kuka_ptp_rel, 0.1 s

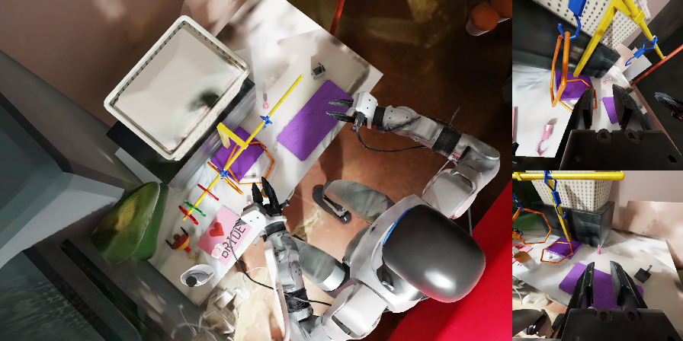R joints 15 -46 0 -16 41 6 15, 282 -213 146, 88 36 -32, 37 -93 -1, 20. L joints -5 38 -27 -22 -64 10 10, 304 49 143, 82 -53 -22, -34 -76 55, 24. Camera 246 141 1170, 8 -11 -99, -78 -63 0

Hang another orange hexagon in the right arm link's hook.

R: GRIP(19.6)
L: PTP_REL {A1 -2.08, A2 -0.21, A3 -1.31, A4 -0.67, A5 0.20, A6 2.83, A7 3.40}
L: GRIP(24.1)
